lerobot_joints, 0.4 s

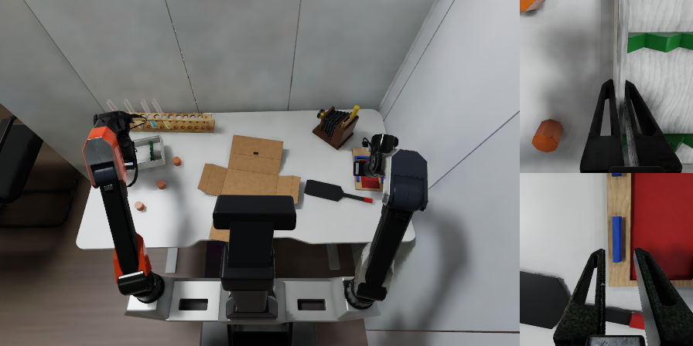R joints -15 115 -58 4 7 -6, 398 -387 71, 43 -2 -90, -5 -100 0, 19. L joints 15 143 -121 66 8 -90, 410 466 54, -8 16 -98, 96 27 -3, 6. Camera -114 -35 986, 48 2 -88, 2 -100 -1
{"right_j1.pos": -14.5, "right_j2.pos": 114.7, "right_j3.pos": -58.3, "right_j4.pos": 4.0, "right_j5.pos": 7.5, "right_j6.pos": -5.9, "right_grip.pos": 20, "left_j1.pos": 14.6, "left_j2.pos": 142.5, "left_j3.pos": -120.8, "left_j4.pos": 65.9, "left_j5.pos": 8.1, "left_j6.pos": -89.6, "left_grip.pos": 6}

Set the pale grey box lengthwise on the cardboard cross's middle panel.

{"right_j1.pos": -14.5, "right_j2.pos": 114.7, "right_j3.pos": -58.3, "right_j4.pos": 4.0, "right_j5.pos": 7.5, "right_j6.pos": -5.9, "right_grip.pos": 21, "left_j1.pos": -0.4, "left_j2.pos": 128.9, "left_j3.pos": -103.9, "left_j4.pos": 62.9, "left_j5.pos": 8.5, "left_j6.pos": -98.1, "left_grip.pos": 0}
